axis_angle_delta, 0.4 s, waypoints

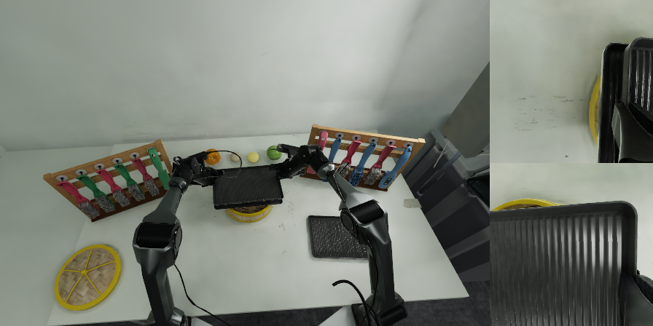R 490 -77 114, 24 35 -90, 2 -93 -36, 3. L 479 189 119, 34 -26 -90, 5 -95 30, 3. Camera -71 74 926, 62 -2 -79, -6 -100 -2

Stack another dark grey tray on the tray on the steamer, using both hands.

right position: 0.1 0.0 -1.3; rotation: -0.23 -0.62 0.75 0.7; gripper: 0.0
left position: -0.1 0.0 -1.5; rotation: -0.54 0.84 0.00 1.0; gripper: 0.0
